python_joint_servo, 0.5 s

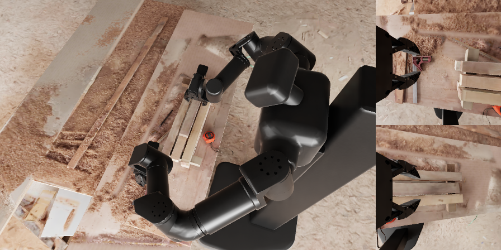R joints -35 -48 75 -110 -125 -66 -87, 356 -305 119, 5 -30 -95, -100 1 -6, 72. L joints -72 41 -101 -100 21 61 -42, 420 200 119, 0 0 -100, -100 -8 0, 58. Camera 145 522 1329, 15 -48 -86, -95 -30 0
right.servo_j([-0.608, -0.844, 1.305, -1.920, -2.180, -1.150, -1.519])
right.gripper.move(0.072)
left.servo_j([-1.259, 0.711, -1.758, -1.744, 0.366, 1.072, -0.736])
left.gripper.move(0.058)

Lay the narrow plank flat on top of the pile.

right.servo_j([-0.620, -1.124, 1.124, -2.169, -2.548, -1.033, -1.384])
